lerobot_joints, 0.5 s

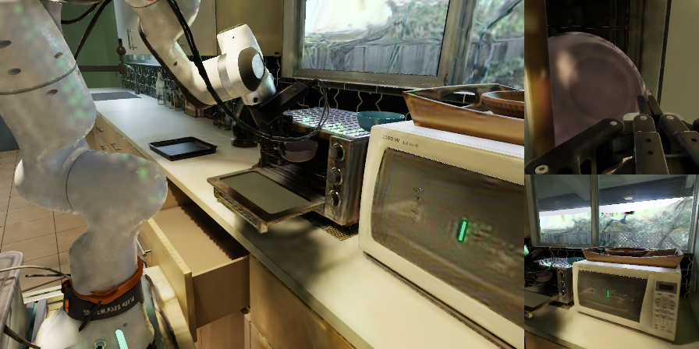R joints 49 -23 -25 -146 -33 148 -49, 477 198 431, 44 5 -90, -89 -12 -44, 4. Camera 20 -596 685, 42 84 -34, 90 -44 0
{"j1.pos": 49.1, "j2.pos": -23.2, "j3.pos": -24.8, "j4.pos": -146.2, "j5.pos": -33.3, "j6.pos": 148.2, "j7.pos": -49.4, "grip.pos": 4}

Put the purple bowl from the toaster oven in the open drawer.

{"j1.pos": 49.4, "j2.pos": -30.4, "j3.pos": -22.5, "j4.pos": -148.7, "j5.pos": -31.8, "j6.pos": 141.0, "j7.pos": -48.9, "grip.pos": 0}
